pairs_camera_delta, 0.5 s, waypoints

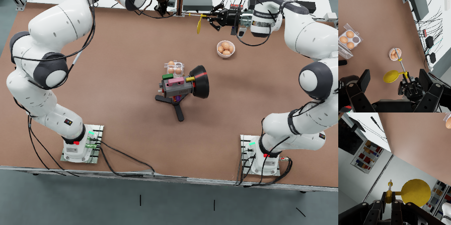R 183 -491 1120, -94 -19 28, -15 97 17, 15. L 19 -507 1035, 41 -3 91, 50 -83 -25, 88. Camera 1276, 1 -36 -93

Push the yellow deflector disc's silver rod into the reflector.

R: position x=+66 y=+60 z=+14 rotation rx=+8.3 ry=-0.8 rz=-7.1 grip=-14 | L: position x=-5 y=+18 z=-14 rotation rx=+3.1 ry=-4.7 rz=+13.0 grip=+1
